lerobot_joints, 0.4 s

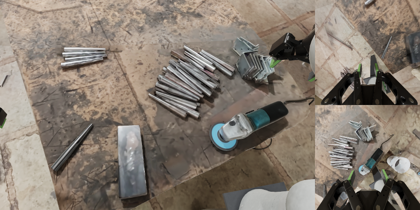R joints -13 -51 8 -166 -1 126 27, 320 -415 278, 18 -14 -97, -55 -84 2, 88. L joints -10 -44 -5 -169 -1 131 11, 310 297 220, 11 2 -99, -37 -93 -6, 46. Camera 69 -1 703, 42 -15 -90, -17 -98 8
{"right_j1.pos": -13.3, "right_j2.pos": -51.5, "right_j3.pos": 8.0, "right_j4.pos": -166.3, "right_j5.pos": -0.6, "right_j6.pos": 125.5, "right_j7.pos": 26.8, "right_grip.pos": 100, "left_j1.pos": -9.6, "left_j2.pos": -43.9, "left_j3.pos": -4.7, "left_j4.pos": -169.3, "left_j5.pos": -1.1, "left_j6.pos": 131.1, "left_j7.pos": 10.8, "left_grip.pos": 53}

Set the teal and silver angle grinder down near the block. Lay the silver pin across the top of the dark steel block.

{"right_j1.pos": -16.2, "right_j2.pos": -44.7, "right_j3.pos": 11.7, "right_j4.pos": -165.8, "right_j5.pos": 1.3, "right_j6.pos": 127.0, "right_j7.pos": 36.2, "right_grip.pos": 100, "left_j1.pos": -14.5, "left_j2.pos": -30.7, "left_j3.pos": -7.6, "left_j4.pos": -167.2, "left_j5.pos": -2.8, "left_j6.pos": 136.7, "left_j7.pos": 11.9, "left_grip.pos": 53}
